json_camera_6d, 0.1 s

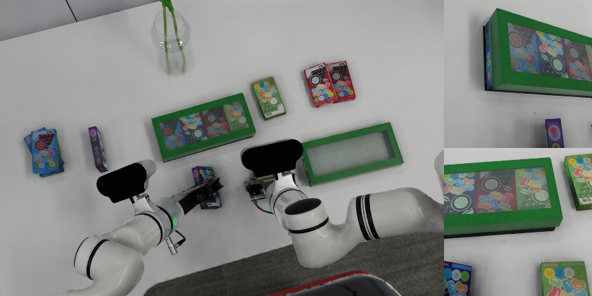R 87 61 1080, -10 -14 99, 97 -23 6, 51. L -37 76 1049, 37 -25 89, 83 -34 -44, 30. Camera 1077, 0 -27 -96
{"right": {"position": [0.087, 0.061, 1.080], "rotation": [-0.220, -0.962, -0.160, 0.971, -0.233, 0.062], "gripper": 0.051}, "left": {"position": [-0.037, 0.076, 1.049], "rotation": [-0.412, -0.908, -0.082, 0.831, -0.337, -0.443], "gripper": 0.030}}

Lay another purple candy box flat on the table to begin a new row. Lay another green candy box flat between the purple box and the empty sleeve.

{"right": {"position": [0.087, 0.061, 1.080], "rotation": [-0.220, -0.962, -0.159, 0.971, -0.233, 0.063], "gripper": 0.050}, "left": {"position": [-0.036, 0.076, 1.050], "rotation": [-0.411, -0.908, -0.079, 0.831, -0.338, -0.443], "gripper": 0.030}}
